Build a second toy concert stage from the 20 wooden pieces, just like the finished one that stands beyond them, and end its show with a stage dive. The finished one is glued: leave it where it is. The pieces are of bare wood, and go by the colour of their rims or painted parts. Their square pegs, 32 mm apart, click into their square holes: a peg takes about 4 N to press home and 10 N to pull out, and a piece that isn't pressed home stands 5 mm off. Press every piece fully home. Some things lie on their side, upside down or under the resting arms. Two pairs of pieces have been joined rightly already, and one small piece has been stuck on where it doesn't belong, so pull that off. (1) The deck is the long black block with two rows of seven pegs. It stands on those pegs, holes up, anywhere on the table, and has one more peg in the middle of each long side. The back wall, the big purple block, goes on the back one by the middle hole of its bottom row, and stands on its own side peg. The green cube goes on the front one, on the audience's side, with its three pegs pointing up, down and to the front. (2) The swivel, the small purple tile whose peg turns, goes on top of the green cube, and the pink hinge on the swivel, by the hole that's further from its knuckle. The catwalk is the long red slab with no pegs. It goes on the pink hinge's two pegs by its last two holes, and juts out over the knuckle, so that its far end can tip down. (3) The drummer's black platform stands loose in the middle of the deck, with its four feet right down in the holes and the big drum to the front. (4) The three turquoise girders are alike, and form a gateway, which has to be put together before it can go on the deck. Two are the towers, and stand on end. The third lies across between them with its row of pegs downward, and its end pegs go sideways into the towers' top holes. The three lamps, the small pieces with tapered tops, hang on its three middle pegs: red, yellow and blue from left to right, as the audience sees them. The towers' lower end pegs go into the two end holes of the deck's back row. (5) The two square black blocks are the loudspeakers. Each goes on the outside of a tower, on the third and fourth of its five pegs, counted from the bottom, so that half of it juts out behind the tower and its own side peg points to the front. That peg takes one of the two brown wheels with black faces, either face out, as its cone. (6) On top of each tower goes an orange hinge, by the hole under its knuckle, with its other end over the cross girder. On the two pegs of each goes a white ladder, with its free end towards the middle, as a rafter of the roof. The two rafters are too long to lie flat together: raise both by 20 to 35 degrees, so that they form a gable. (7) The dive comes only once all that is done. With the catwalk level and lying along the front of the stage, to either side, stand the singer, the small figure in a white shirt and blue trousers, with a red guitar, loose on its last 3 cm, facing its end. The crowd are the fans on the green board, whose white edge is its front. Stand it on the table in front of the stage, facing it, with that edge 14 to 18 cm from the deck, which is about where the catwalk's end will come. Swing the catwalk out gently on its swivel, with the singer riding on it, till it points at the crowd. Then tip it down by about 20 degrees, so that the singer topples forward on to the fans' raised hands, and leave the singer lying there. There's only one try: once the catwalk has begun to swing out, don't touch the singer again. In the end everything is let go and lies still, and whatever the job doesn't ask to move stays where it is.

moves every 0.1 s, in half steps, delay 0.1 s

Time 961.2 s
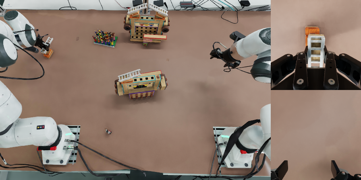C571 R613713369495596526586518451088e711634280 L333749414494599510404491526032e369611319

L500506492
L500506492
L500506492
L500506492
L500506492
L498502494
L498500494
L498500496
L496502498
L496502500
L496504500
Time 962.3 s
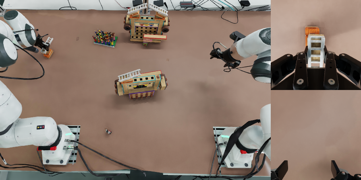C571 R613713369495596526586518451088e711634280 L333749414494599510404491527032e369612319

L496504500
L496506498
L496506496
L498506496
